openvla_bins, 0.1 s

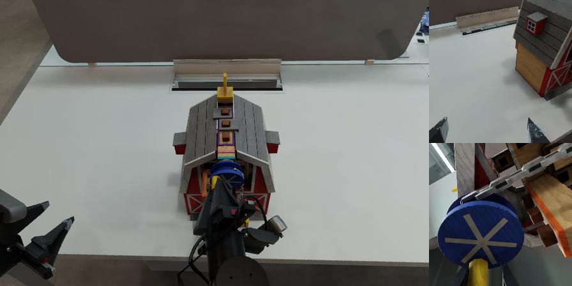R 3 76 532, -11 -79 61, -43 59 68, 25. L -275 125 540, 48 -45 75, 87 36 -34, 60. Camera 701, -3 -64 -77

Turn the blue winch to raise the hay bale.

128 129 129 129 135 123 69 128 128 128 128 128 128 174
